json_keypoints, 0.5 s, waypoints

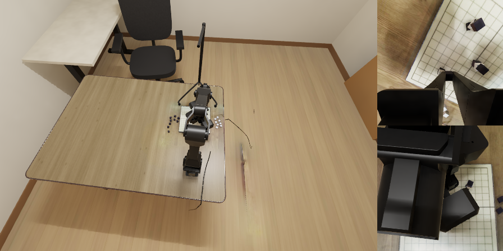R 275 -25 59, 0 0 -100, 86 51 0, 8. Camera -199 3 865, 48 4 -88, 9 -100 0
{"arm": {"points": [275.5, -25.4, 179.2, 263.2, -32.3, 59.3, 287.1, -18.3, 59.2]}}

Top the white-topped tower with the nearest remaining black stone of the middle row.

{"arm": {"points": [271.5, -36.7, 174.3, 261.1, -42.1, 54.3, 281.8, -31.2, 54.3]}}
